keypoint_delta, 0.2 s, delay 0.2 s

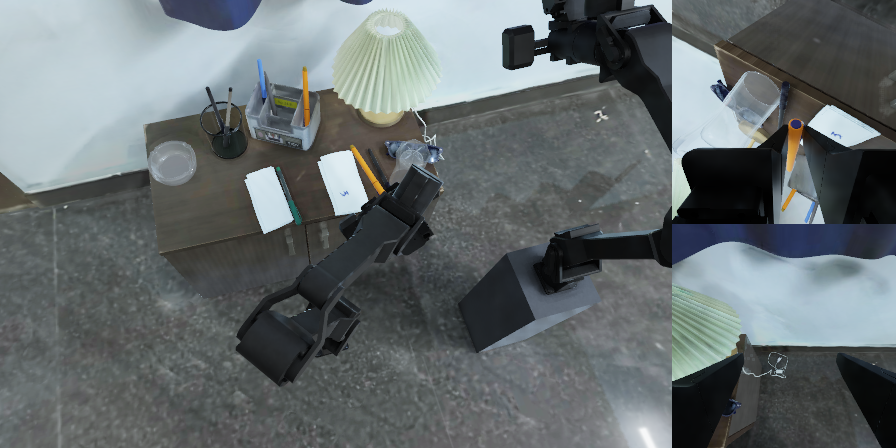R 348 616 629, -18 64 75, 97 -2 25, 86. L 104 834 425, 3 74 67, -80 42 -43, 12. Camera 900, 1 91 41, 100 -1 0

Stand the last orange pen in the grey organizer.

R500500500500500500500500500 L491474527513502499498500500
